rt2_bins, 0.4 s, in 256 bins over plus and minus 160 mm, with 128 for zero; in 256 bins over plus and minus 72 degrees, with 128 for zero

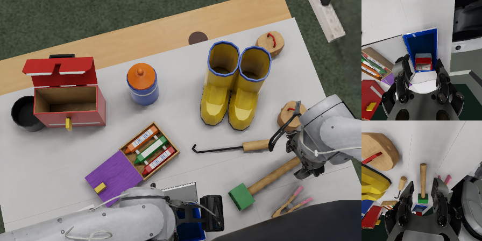R 302 -259 59, 0 0 -100, -96 -29 0, 46. L 240 46 51, -3 -17 -99, -98 21 -1, 62. Camera 193 38 1048, 26 -7 -96, -28 -96 0

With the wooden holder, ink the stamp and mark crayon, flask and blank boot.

0 128 128 114 128 128 128 159 127 131 148 128 128 128 123
